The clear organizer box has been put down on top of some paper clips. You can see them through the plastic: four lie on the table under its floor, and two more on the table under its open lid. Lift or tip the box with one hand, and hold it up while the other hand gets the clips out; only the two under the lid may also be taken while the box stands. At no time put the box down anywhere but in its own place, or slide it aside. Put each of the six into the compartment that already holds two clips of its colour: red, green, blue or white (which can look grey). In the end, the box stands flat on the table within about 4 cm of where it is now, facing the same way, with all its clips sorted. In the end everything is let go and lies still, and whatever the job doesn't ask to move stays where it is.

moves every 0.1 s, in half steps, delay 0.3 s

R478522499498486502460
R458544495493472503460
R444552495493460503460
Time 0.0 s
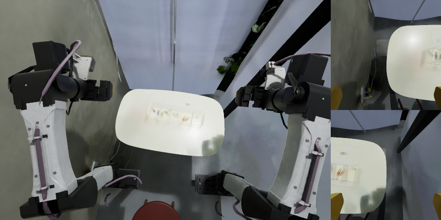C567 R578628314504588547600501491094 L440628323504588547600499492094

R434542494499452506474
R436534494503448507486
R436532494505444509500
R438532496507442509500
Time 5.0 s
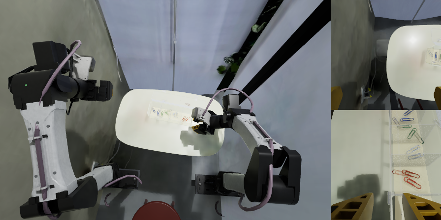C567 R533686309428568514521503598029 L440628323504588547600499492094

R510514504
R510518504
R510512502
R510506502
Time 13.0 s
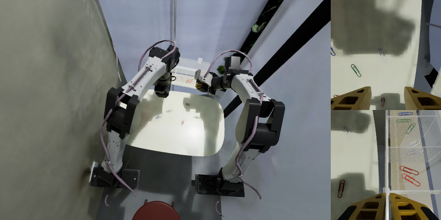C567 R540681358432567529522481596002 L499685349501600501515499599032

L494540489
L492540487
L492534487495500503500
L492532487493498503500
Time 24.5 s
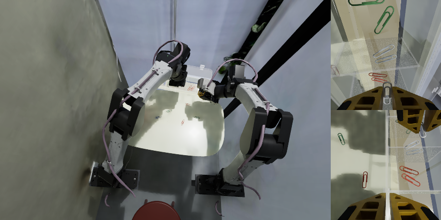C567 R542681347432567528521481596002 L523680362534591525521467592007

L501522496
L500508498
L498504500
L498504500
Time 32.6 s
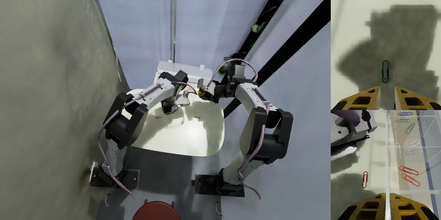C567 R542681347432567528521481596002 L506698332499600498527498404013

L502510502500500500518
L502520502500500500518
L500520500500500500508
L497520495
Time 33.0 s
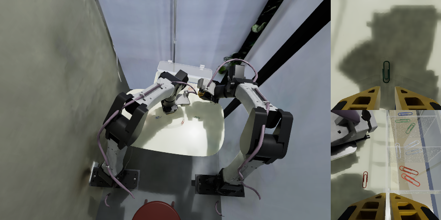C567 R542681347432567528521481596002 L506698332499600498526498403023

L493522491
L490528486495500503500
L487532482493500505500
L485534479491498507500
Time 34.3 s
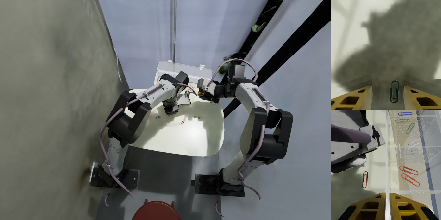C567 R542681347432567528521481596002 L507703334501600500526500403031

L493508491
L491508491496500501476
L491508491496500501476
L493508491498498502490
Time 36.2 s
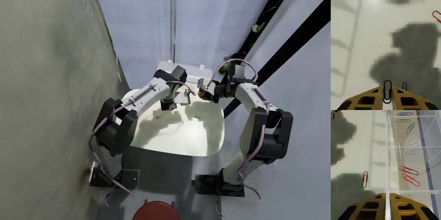C567 R542681347432567528521481596002 L506685334508599509507509401007

L521410586536534479500
L521428586531530483500
L515452559520522487500
L516470553516520490500
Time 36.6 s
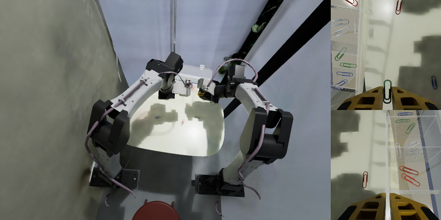C567 R542681347432567528521481596002 L508673347520595522492524403007

L516472551516518490500
L516468551516514488500
L513468547514510490500
L514468543514510490500
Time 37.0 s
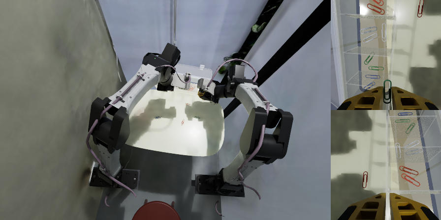C567 R542681347432567528521481596002 L509672354525593527483531406007

L516468543514508490500
L513470536512506490500
L513472534509506491500
L511472532507504491500
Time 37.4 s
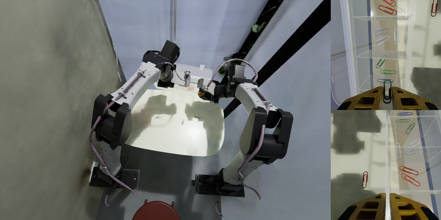C567 R542681347432567528521481596002 L510673359527592529480534408007

L511474532507504491500
L511476530507502491500
L510474526507502491500
L510470524507502491500
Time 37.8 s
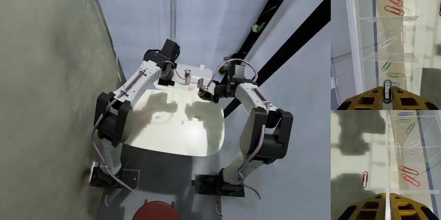C567 R542681347432567528521481596002 L511674362528591529479535409007

L509466522507502491500
L509464522509502491500
L507464519509502491500
L507466519507502491500
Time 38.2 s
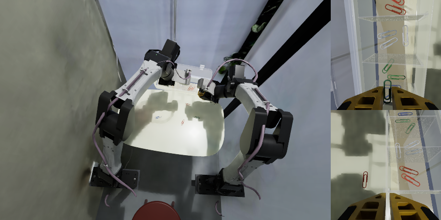C567 R542681347432567528521481596002 L511675362528592529479535409007

L506470515507502493500
L503480509
L502492500
L502494500
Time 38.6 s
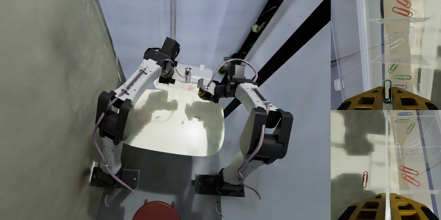C567 R542681347432567528521481596002 L512672365531590532480539410007

L500494500
L500494502
L500494502
L500496502
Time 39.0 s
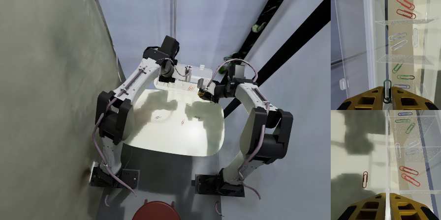C567 R542681347432567528521481596002 L512671365532589532479539410007

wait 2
L498518502496498501500
L495540505491498505500
L495556505489498506500
L496568501487498506500
L496562497487498506500
L497554495489498506500
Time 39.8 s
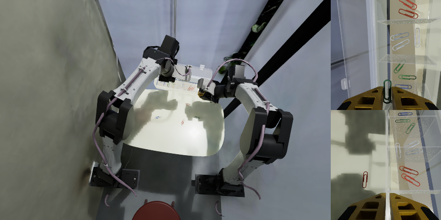C567 R542681347432567528521481596002 L512673366531590531480538410007

L497550493489500506500
L497548493489500506500
L497544493489500504500
L499536494491500505500
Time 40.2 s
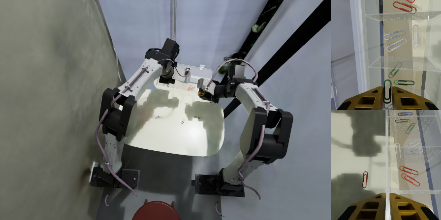C567 R542681347432567528521481596002 L512679366529592527479534408007

L499532494493500505500
L499534494493498505500
L499536494491498505500
L499534494491500505500
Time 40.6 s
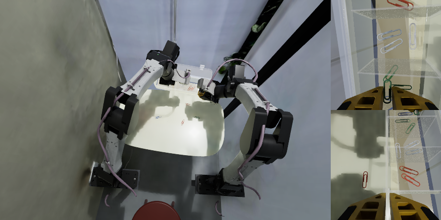C567 R542681347432567528521481596002 L512683366528593525479532408007

L499530494493500503500
L499522494
L499520494
L499520494
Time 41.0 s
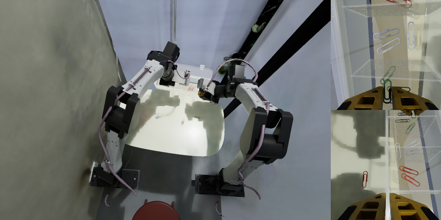C567 R542681347432568528521481596002 L512685366527593524478530407007

L499518494
L499518494
L499518494
L499514494
L499510494
L499508494
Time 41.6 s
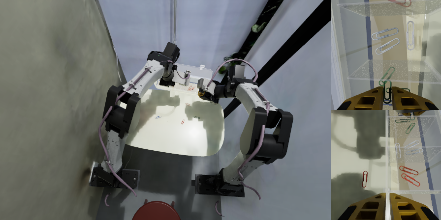C567 R542681347432568528521481596002 L512686366527593523478529407007

L499508494
L499506496
L499504496
hold
hold
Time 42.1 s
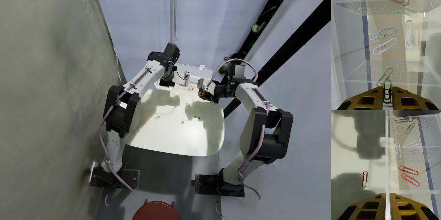C567 R542681347432568528521481596002 L511687365527594522478529407007

hold
hold
L502498500500500500508
L500498500500500500508
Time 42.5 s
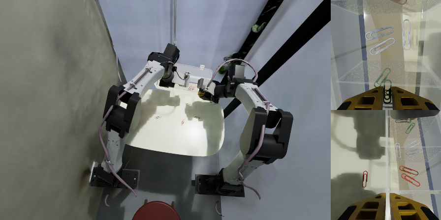C567 R542681347432568528521481596002 L511687365526594522478528407007

L500498502500500500505
hold
hold
hold
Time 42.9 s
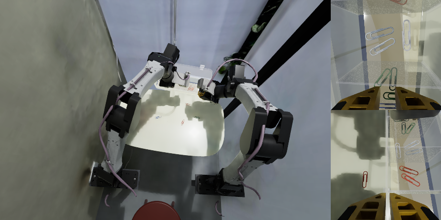C567 R542681347432567528521481596002 L511687365526594522478528407014

L502482502504500499500
L501466504507500497500
L499444504511500496500
L499424506515500492500
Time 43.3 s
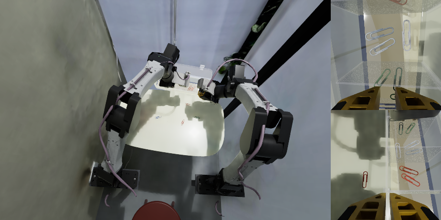C567 R542681347432567528521481596002 L511687365526594522478528406014

L493404491515500492500
L488388476515500492500
L488400448507500493500
L493424426499500494500
L495450428493500493500
R508496511 L512476425487502492500
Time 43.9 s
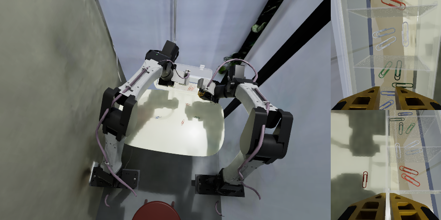C567 R542681347432567528521481596002 L510677362528593525479532408014

R517494521 L523490421483502489500
R520492527 L524494425485502490500
R525498532 L536504439484500487500
R525502532 L544514452482500487500
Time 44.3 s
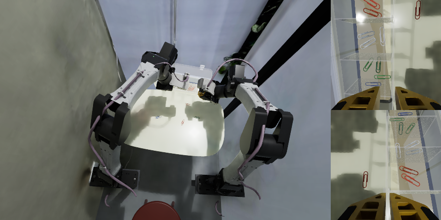C567 R543681348432567528521482596002 L510676351529594517479524405014

R518504525 L538510467486500488500
R518508525 L540528478483500489500
R520510525 L542550488479500491500
R517510521 L546560493477500492500
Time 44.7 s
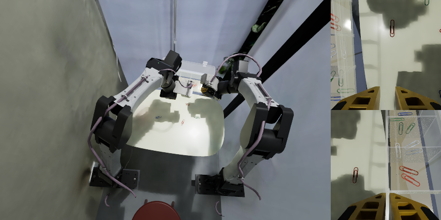C567 R547680353432567529522482596002 L515678342534594508478516404014

R510508512 L551550500481502491500
R503504505 L553526508488502488500
R501502504 L549512510492502489500
R501502504 L537502508496500489500
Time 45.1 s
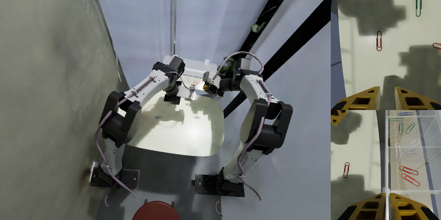C567 R549681355432567529522481596002 L520691340534594495479503402014

R501502504 L532502505497500491500
R499504504 L529500507499500494500
R500504502 L531502509499502494500
L527500508499502494500
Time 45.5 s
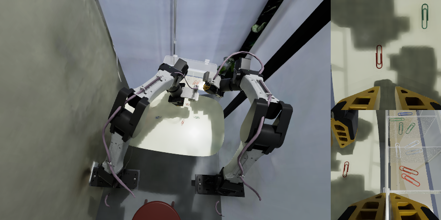C567 R549681356432567529521481596002 L524695340537592490479498402014

L525498508501500494500
L523496508503500494500
L525498508503500494500
L525498508503500494500
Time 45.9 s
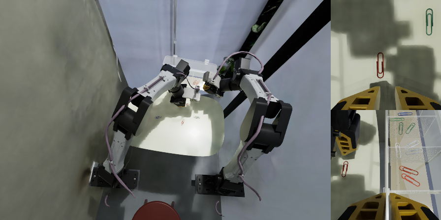C567 R549682356432567528521481596002 L527698341538592488478496402014

L521496507503500494500
L519490509503500494500
L517486509505502495500
L517486509505502495500
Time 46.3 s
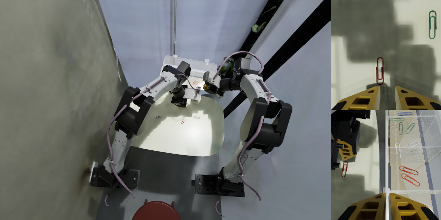C567 R549681356432567528521481596002 L528700340538592487479495402014

L515486508505502495500
L515486508505502495500
L511488506
L508492503
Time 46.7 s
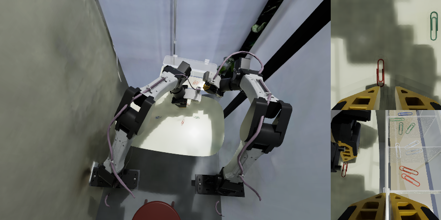C567 R549681356432567528521481596002 L529699341538591487478496402014

L504496503
L502496502
L502496502
hold
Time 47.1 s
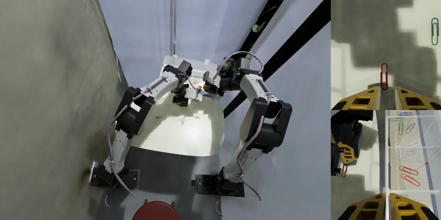C567 R549681356432567528521481596002 L530698341540591488478497403014

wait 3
L502510498500498500517
L506518499500498500517
L503520494498498502508
L498528490495498503500
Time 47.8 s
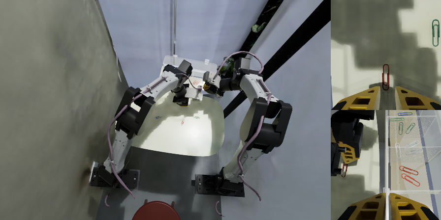C567 R549682356432567528521481596002 L531698342541591489478499403023

L498532490493496505500
L496536487493496505500
L494538485493496505500
L494538485493498505500
